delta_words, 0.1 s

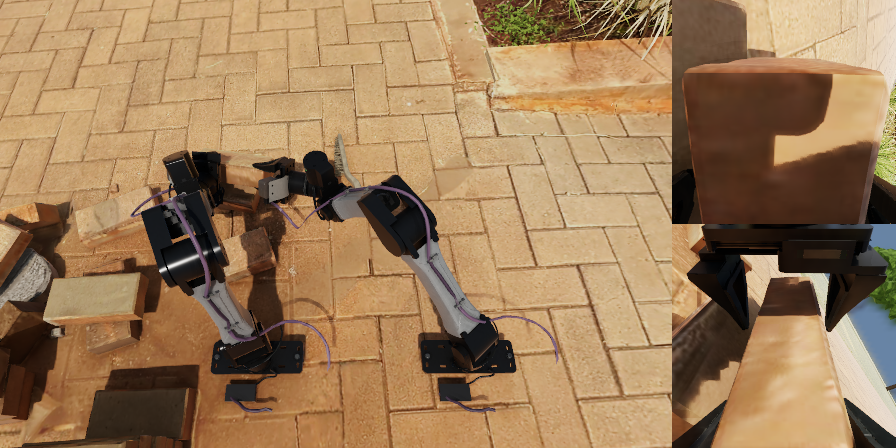R -218 858 603, -96 10 28, 8 -83 55, 51. L -336 865 628, 0 56 83, 10 -82 56, 81. Camera 966, -2 88 47, 100 2 0

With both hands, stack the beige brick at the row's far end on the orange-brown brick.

R right 1 up 4 near 2 tipaway 1 ccw 1 tipleft 1 close 41 L right 0 tipaway 0 open 1
